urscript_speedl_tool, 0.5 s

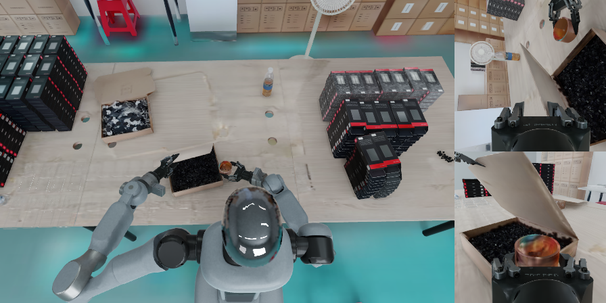R -35 1326 626, -83 31 45, 48 -1 88, 72. L -252 1157 598, 45 46 77, -15 89 -44, 43. Camera 1437, -1 88 48, 100 1 0

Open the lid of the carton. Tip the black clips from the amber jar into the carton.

speedl(in_tool([0.013, 0.003, 0.030, 0.02, 0.01, 0.00]), a=5) # right
rq_move(110) # right
speedl(in_tool([-0.020, -0.030, 0.008, -0.03, 0.04, 0.00]), a=5) # left
rq_move(150) # left
